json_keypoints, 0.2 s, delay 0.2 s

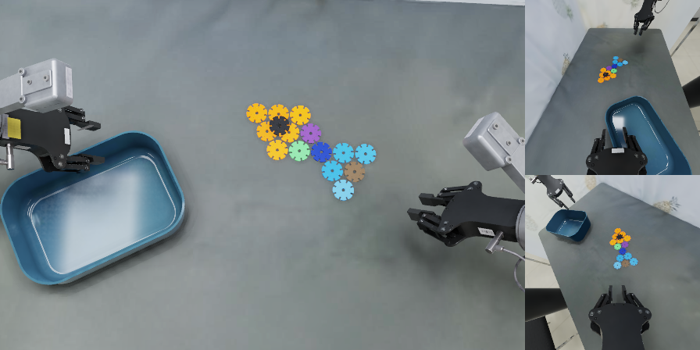R 336 -215 119, 26 59 -76, 74 -63 -23, 21. L 412 223 112, 13 -59 -80, -99 -15 -5, 40. Camera 173 5 848, 26 -1 -96, 3 -100 2
{"right": {"points": [304.8, -285.5, 210.3, 321.1, -201.8, 123.5, 351.4, -227.3, 114.1]}, "left": {"points": [396.6, 293.7, 208.3, 382.1, 218.9, 110.8, 441.6, 227.8, 113.8]}}

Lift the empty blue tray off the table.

{"right": {"points": [304.6, -285.4, 210.2, 321.3, -202.0, 123.3, 350.8, -226.9, 114.1]}, "left": {"points": [375.7, 341.2, 190.1, 370.6, 254.6, 102.0, 428.0, 271.8, 102.1]}}
